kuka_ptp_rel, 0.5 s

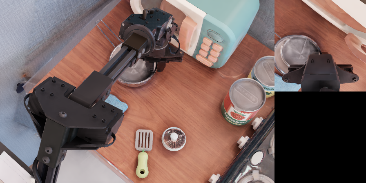R joints 11 36 -9 0 60 -24, 399 71 26, 1 0 -100, 54 -84 1, 10. Camera 93 -122 767, 30 23 -93, 62 -79 0

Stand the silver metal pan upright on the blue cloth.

PTP_REL {A1 -0.66, A2 -4.56, A3 3.09, A4 -0.07, A5 1.46, A6 0.94}
GRIP(0.0)
